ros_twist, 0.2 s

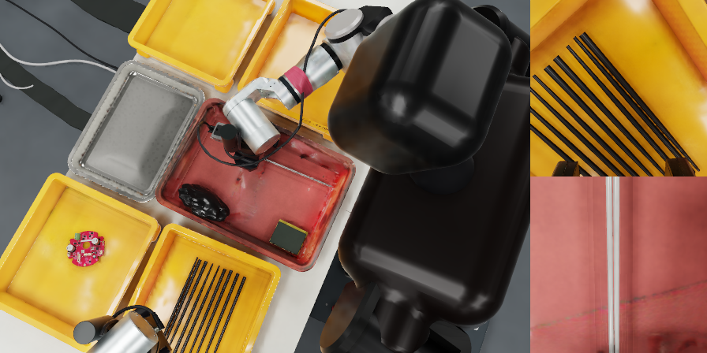R 324 -65 26, 0 -1 -100, 3 -100 1, 4. L 326 412 154, 0 0 -100, 83 -56 0, 44. Camera 166 204 1104, 9 -20 -97, -91 -42 0

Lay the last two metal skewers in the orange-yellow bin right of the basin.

right_twist: {linear: {x: -0.003, y: -0.001, z: 0.178}, angular: {x: 0.00, y: 0.00, z: 0.00}}
right_gripper: {position: 0.000}
left_twist: {linear: {x: 0.000, y: 0.000, z: 0.000}, angular: {x: 0.00, y: 0.00, z: 0.00}}
left_gripper: {position: 0.045}
